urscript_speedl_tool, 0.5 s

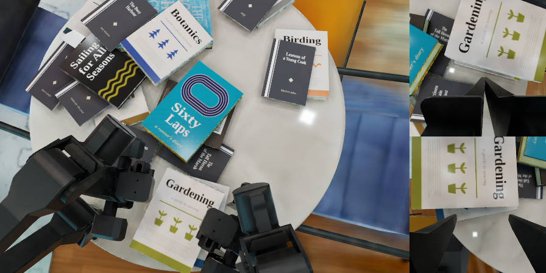R 37 664 -46, -34 93 16, 45 1 89, 80. L -135 656 21, 35 93 -13, -15 -8 -98, 0. Camera 771, 0 98 21, 100 0 0

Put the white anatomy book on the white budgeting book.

speedl(in_tool([0.135, 0.154, 0.021, -0.10, 0.11, 0.22]), a=5) # right
rq_move(18) # right
speedl(in_tool([-0.036, -0.237, -0.047, 0.30, 0.08, -0.49]), a=5) # left
rq_move(255) # left
